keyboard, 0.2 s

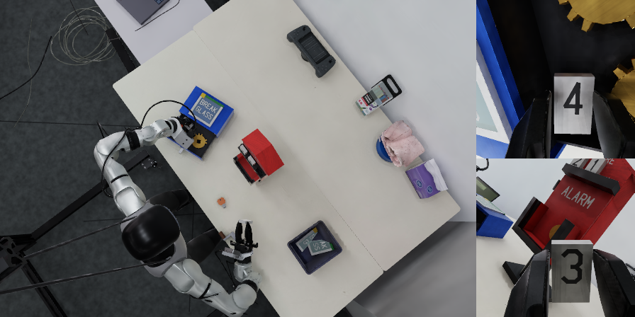R 20 1362 -20, -2 -30 95, 79 -59 -17, 27. L -190 1462 345, 42 87 25, -65 48 -59, 26. Camera 1504, 0 99 15, 100 0 0

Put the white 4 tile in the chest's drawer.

R> x13 L> d1 r1 x13
